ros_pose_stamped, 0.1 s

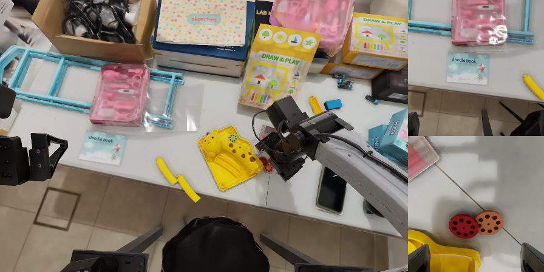R 314 -131 48, -7 7 -100, -77 -64 1, 74. L 271 357 313, 48 1 -88, 0 -100 -2, 98. Camera 198 62 659, 28 1 -96, 6 -100 1
right_pose: {position: {x: 0.3137, y: -0.1307, z: 0.0483}, orientation: {x: -0.904, y: 0.424, z: 0.046, w: 0.015}}
right_gripper: {position: 0.0736}
left_pose: {position: {x: 0.2706, y: 0.3567, z: 0.3127}, orientation: {x: -0.968, y: 0.001, z: -0.250, w: 0.007}}
left_gripper: {position: 0.0982}

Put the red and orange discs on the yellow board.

right_pose: {position: {x: 0.3141, y: -0.1305, z: 0.0468}, orientation: {x: -0.905, y: 0.423, z: 0.046, w: 0.013}}
right_gripper: {position: 0.0737}
